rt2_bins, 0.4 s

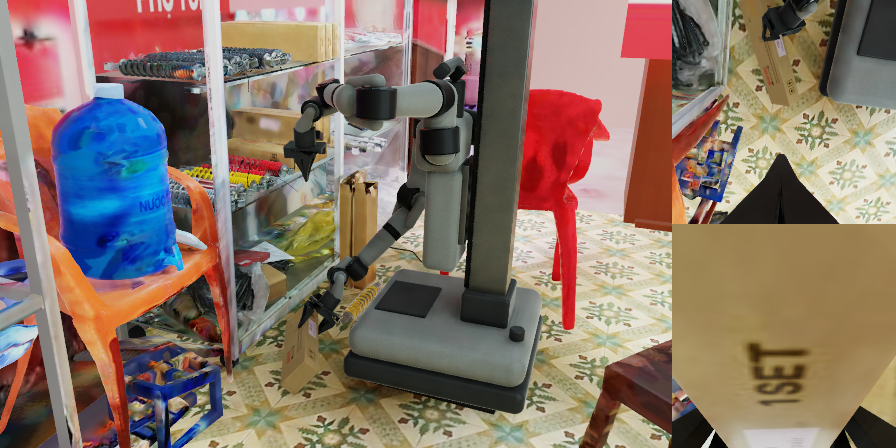R 373 82 84, 45 53 -72, -69 -32 -65, 52. L 334 155 593, 0 -8 -100, -99 -13 1, 0. Camera -362 1679 1071, 35 -87 -34, -93 -37 0

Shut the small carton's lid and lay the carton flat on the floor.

0 127 127 127 127 128 127 51 128 128 128 128 128 128 255
